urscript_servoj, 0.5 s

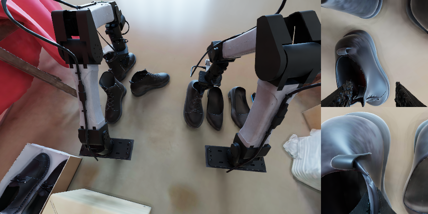R joints 11 117 67 -37 -9 15, 343 -161 122, 2 16 -99, -8 -98 -16, 5. L joints 1 136 116 -75 2 -108, 438 257 189, -10 -3 -99, 94 33 -10, 46. Camera -78 -1 719, 44 8 -89, 9 -100 -4
servoj([0.1856, 2.0434, 1.1666, -0.6463, -0.1610, 0.2580]) # right
rq_move(241) # right
servoj([0.0190, 2.3761, 2.0195, -1.3057, 0.0264, -1.8922]) # left
rq_move(131) # left

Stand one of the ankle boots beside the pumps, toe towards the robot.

servoj([0.1770, 2.0236, 1.1251, -0.5958, -0.2509, 0.2410]) # right
rq_move(255) # right
rq_move(132) # left
